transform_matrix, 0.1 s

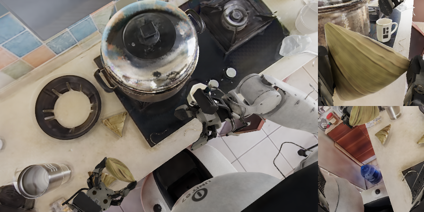R 250 -65 237, 14 98 -16, 85 -20 -49, 120. L 258 143 222, 31 -95 4, -95 -32 -8, 97. Camera 248 16 870, 16 -11 -98, -56 -83 0
right matrix: 0.511 0.847 0.144 0.250 0.063 -0.203 0.977 -0.065 0.857 -0.491 -0.157 0.237; gripper: 0.120
left matrix: -0.086 -0.945 0.315 0.258 0.014 -0.317 -0.948 0.143 0.996 -0.077 0.040 0.222; gripper: 0.097

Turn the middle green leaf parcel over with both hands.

right matrix: 0.525 0.839 0.142 0.250 0.010 -0.173 0.985 -0.038 0.851 -0.516 -0.099 0.250
left matrix: -0.151 -0.954 0.260 0.254 0.080 -0.274 -0.958 0.144 0.985 -0.124 0.118 0.235; gripper: 0.090
